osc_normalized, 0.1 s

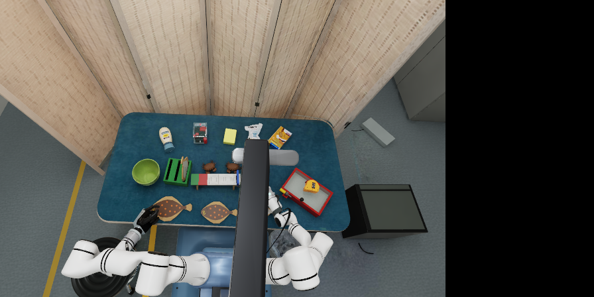R 439 -75 96, -2 100 -1, 100 2 0, 86, tips -32 52 140, -35 152 137, -30 80 72, -46 84 67, -64 89 60. L 257 330 138, 64 -58 50, 67 11 -73, 22, tips 34 82 133, 39 119 131, 32 81 71, 49 85 65, 65 90 57. Camera 4 31 1297, 45 -1 -89, 2 -100 2

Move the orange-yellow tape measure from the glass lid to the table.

[-0.006, -0.100, 0.056, -0.023, -0.034, -0.015, -0.93, 0.000, 0.000, 0.000, 0.000, 0.000, 0.000, 0.000, 0.000, 0.000, 0.000, 0.000, 0.000, 0.000, 0.000, 0.000, 0.000, 0.000, 0.000, 0.000, 0.000, 0.000, 0.42, 0.000, 0.000, 0.000, 0.000, 0.000, 0.000, 0.000, 0.000, 0.000, 0.000, 0.000, 0.000, 0.000, 0.000, 0.000]
